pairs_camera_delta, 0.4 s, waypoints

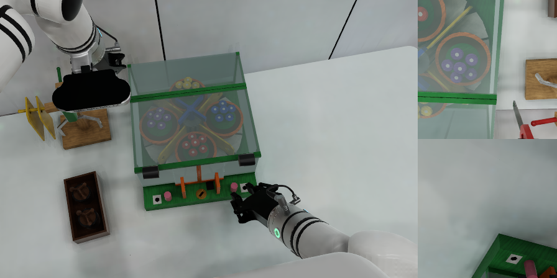R 65 101 732, -35 -16 92, -84 49 -23, 26. L -188 -119 726, -6 11 99, -99 15 -7, 7. Camera 782, 0 -43 -90

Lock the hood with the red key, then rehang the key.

R: rotation rx=+0.1 ry=+0.0 rz=-0.3 grip=-1 | L: position x=-1 y=+12 z=+11 rotation rx=-1.3 ry=-0.5 rz=-2.6 grip=-7
